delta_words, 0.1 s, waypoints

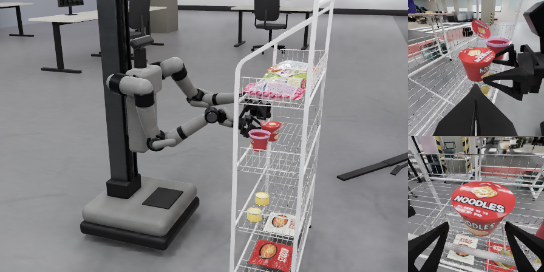R 262 653 1866, 96 26 -13, -14 0 -99, 89. L 288 626 1961, 13 18 -98, -99 1 -13, 0. Base. Camera 427, 0 34 94, 100 0 0

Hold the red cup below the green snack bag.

R right 21 down 10 near 3 cw 1 tipright 1 open 1 L near 1 tipaway 0 B500500500
